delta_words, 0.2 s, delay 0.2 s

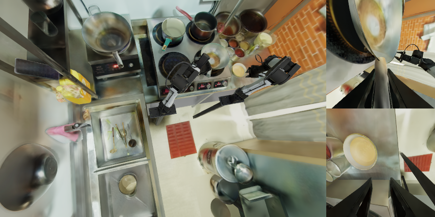R 840 920 550, 1 98 21, -3 21 -98, 39. L 447 839 537, 79 52 33, 52 -85 10, 26. Camera 1288, 9 97 23, 100 -9 0

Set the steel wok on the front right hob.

R right 0 tipaway 0 open 1 L left 1 down 22 near 3 tipnear 1 cw 1 close 26
